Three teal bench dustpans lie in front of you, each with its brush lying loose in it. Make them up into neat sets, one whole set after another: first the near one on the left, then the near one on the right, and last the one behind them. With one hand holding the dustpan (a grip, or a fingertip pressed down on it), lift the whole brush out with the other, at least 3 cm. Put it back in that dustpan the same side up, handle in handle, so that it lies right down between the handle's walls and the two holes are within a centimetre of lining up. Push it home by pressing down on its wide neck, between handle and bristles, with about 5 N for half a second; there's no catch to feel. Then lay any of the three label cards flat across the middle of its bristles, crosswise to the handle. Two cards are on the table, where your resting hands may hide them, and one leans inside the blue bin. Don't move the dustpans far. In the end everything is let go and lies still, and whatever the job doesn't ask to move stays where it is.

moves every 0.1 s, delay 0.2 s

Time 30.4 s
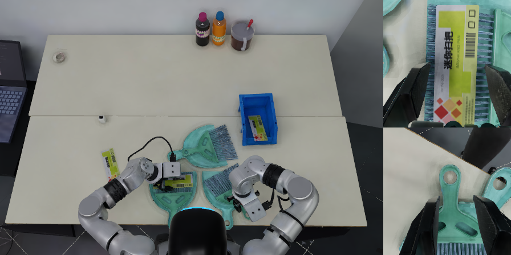C565 R538767305516595472412500452032e565706304 L479777330550587499504497400055e430723295

L501473500
L501476499
L501485499
L500492500
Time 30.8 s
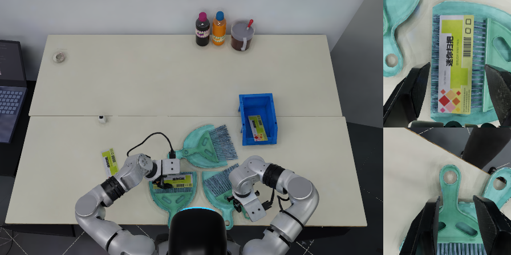C565 R538767305516595472412500452032e565706304 L479769331549587500504497400055e430719296

L500497500
L500498500
L500498501
L500498501
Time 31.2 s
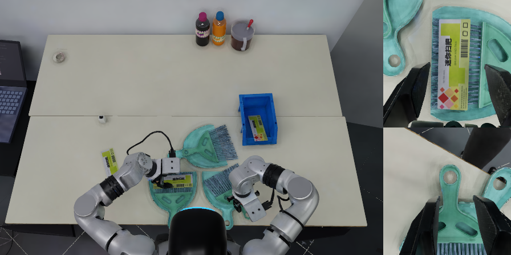C565 R538767305516595472412500452032e565706304 L479767330550587499504497400055e429718296

hold
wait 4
L512501503498499501460
L524502505495499503460
L542505509490500507460
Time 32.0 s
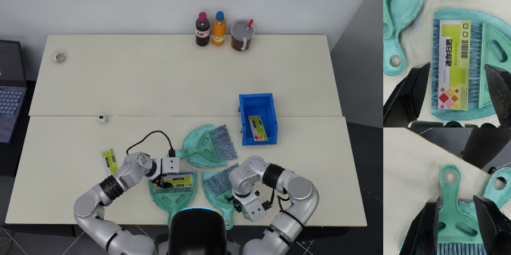C565 R538767305516595472412500452032e565706304 L480766331550587499504497400049e431718297

L551508511486499510478
L550510512485498511493
L543512513486496511500
L526514512490496509500
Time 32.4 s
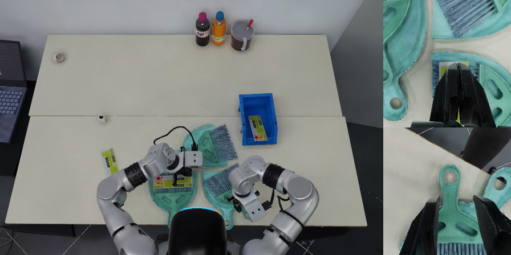C565 R538767305516595472412500452032e565706304 L498766333546588488501486401000e445719308

L514515510495497507500
L503511507498498505500
L500505504500500503500
L499502502
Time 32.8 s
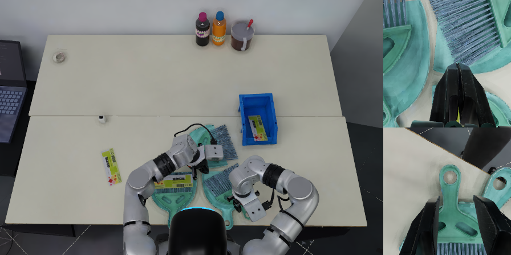C565 R538767305516595472412500452032e565706304 L509770335539589479507474404000e463719313

hold
hold
R502512502 L499511502502502502500
R504523503 L500520504502502502500
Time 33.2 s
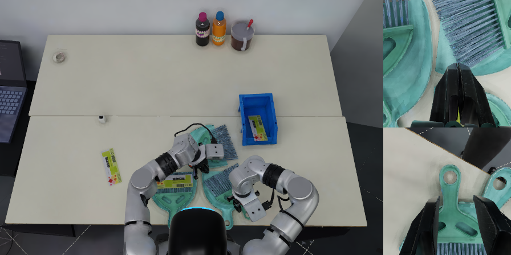C565 R538767305516595472412500452032e565707304 L509770336539590478508473404000e465719313

R504526504 L501527504
R503520505 L500529504
R501511505 L498524503
R501505503 L498518502
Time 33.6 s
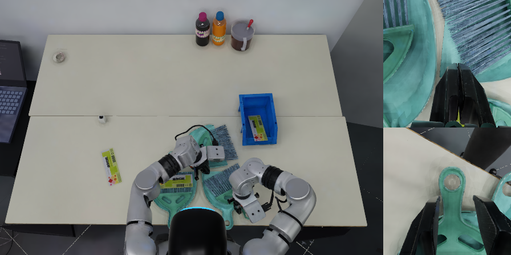C565 R538774305515594471412499452032e565711304 L509777337537590479507475403000e467722313

R501501502 L498510500
L499508499
R501501500501499500467 L498507498
R501501500501499500467 L498507498
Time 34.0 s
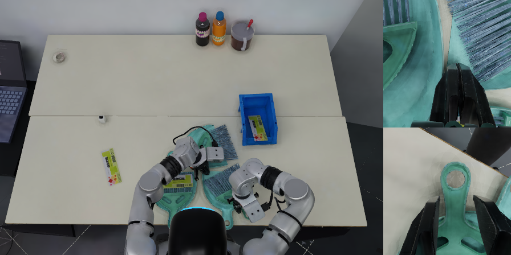C565 R539776306516595472412500452032e564713304 L509780338538590479506475403000e469724312

R500500500501500500478 L498507498
R500500500500500500478 L498507498
R501500500500500500478 L498507498
R501496500 L498507497
